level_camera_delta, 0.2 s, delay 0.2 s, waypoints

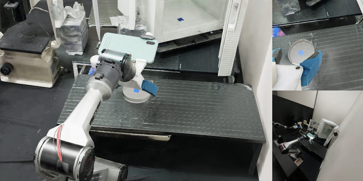R 1 665 860, 24 70 67, 94 -1 -33, 106. Camera 696, 0 62 79, 100 0 0

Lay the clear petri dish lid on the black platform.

R501505502499500501491
